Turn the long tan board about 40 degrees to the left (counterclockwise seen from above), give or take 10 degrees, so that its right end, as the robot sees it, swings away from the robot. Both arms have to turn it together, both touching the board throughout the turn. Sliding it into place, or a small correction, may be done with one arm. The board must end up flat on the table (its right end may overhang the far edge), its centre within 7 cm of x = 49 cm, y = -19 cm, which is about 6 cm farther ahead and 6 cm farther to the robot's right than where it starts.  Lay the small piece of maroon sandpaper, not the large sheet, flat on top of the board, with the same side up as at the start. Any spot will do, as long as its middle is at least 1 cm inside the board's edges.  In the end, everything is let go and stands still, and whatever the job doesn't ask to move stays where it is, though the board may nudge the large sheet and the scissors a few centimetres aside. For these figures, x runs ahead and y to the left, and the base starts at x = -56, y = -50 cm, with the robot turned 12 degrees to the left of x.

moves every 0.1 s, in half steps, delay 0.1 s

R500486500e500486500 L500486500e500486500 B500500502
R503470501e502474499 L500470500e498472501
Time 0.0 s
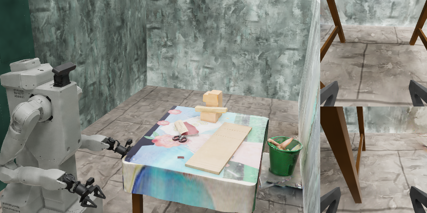C520 R420783649586537465463499407089e275772714 L463783769588536469467499406089e312771817 E500524

R504454500e502464499 L500458500e500462500
R504452500e504460499 L500456500e498458501
R504450500e503458497 L498452501e498456501
R504450500e501456497 L500452500e498454501
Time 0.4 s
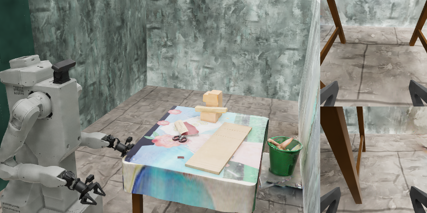C520 R420778649586537465463499407089e275767714 L463778770588537469467499406089e312766817 E500524

R504450500e501456497 L500452500e500454500
R504450500e501456497 L500454500e498454501
R504452500e501456497 L500452500e498456501
R504452500e501456497 L498454501e498456501
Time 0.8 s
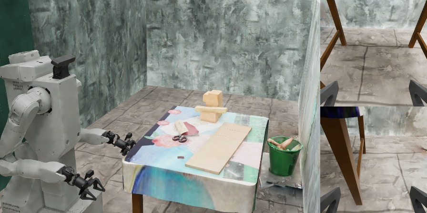C520 R420770649586537465463499407089e275760714 L463771770588537469467499406089e312759817 E500524

R502452499e502456499 L498454501e498456501
R502452499e500456500 L500454500e500456500
R502452499e502456499 L500452500e500456500
R502452499e501456497 L500452500e500454500
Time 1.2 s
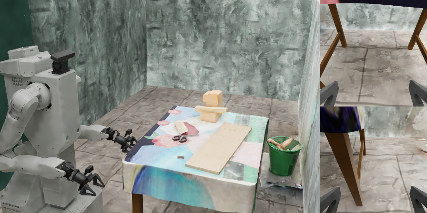C520 R420763649586537465463499407089e275753714 L463764770588537469467499406089e312752817 E500524

R502452499e501456497 L500454500e498454501
R502452499e501456497 L500454500e498454501
R502452499e502456499 L498454501e498454501
R502452499e502456499 L498454501e498454501
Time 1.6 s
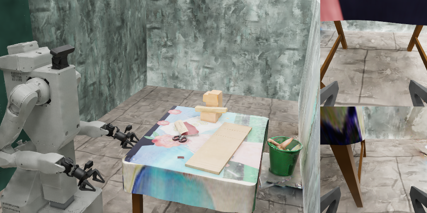C520 R420756649586537465463499407089e275746714 L463757770588537469467499406089e312745817 E500524

R502454499e502456499 L500454500e500454500
R502454499e499456498 L500454500e500456500
R500454500e499456498 L500454500e500456500
R500454500e500456500 L498454501e498454501
